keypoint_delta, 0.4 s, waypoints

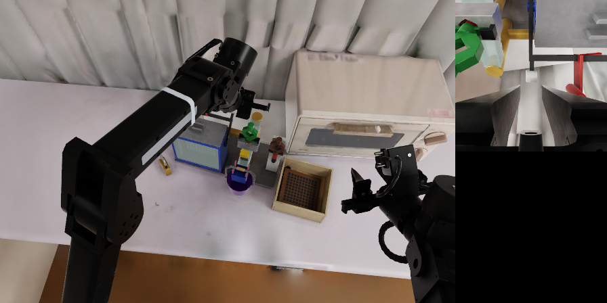R 264 571 273, -18 50 85, -98 0 -21, 48. L 16 630 470, 15 87 47, -96 0 29, 26. Camera 822, 0 87 48, 100 0 0

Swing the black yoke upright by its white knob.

R500500500505500501496500499 L500503500503500499495500502
